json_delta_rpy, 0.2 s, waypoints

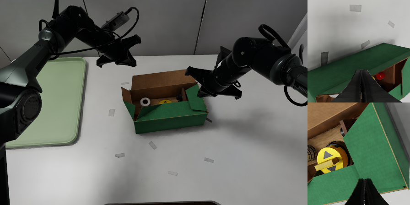R 370 -150 153, 21 30 -93, -28 -90 -35, 0. L 481 52 166, 11 -60 -79, 0 -80 61, 0. Camera -1 -2 698, 53 -1 -85, -2 -100 0

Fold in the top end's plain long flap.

{"right": {"position": {"x": -52.2, "y": -38.5, "z": 21.3}, "rotation": {"roll": -8.8, "pitch": -10.9, "yaw": 16.4}}, "left": {"position": {"x": 9.6, "y": -43.8, "z": 19.8}, "rotation": {"roll": 10.7, "pitch": -12.2, "yaw": -10.3}}}
